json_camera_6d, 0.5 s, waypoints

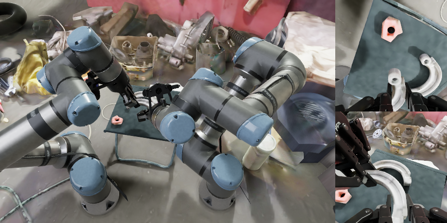R -52 -8 829, -25 -15 96, 95 -23 21, 25. L -117 -33 850, 34 50 79, -28 -75 60, 24. Camera 971, 2 -63 -78
{"right": {"position": [-0.052, -0.008, 0.829], "rotation": [-0.192, -0.960, -0.201, 0.949, -0.234, 0.212], "gripper": 0.025}, "left": {"position": [-0.117, -0.033, 0.850], "rotation": [-0.898, 0.425, 0.115, -0.279, -0.752, 0.598], "gripper": 0.024}}

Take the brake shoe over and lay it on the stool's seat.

{"right": {"position": [-0.052, -0.008, 0.829], "rotation": [-0.192, -0.961, -0.202, 0.949, -0.234, 0.213], "gripper": 0.000}, "left": {"position": [-0.117, -0.033, 0.850], "rotation": [-0.897, 0.426, 0.117, -0.279, -0.751, 0.598], "gripper": 0.046}}
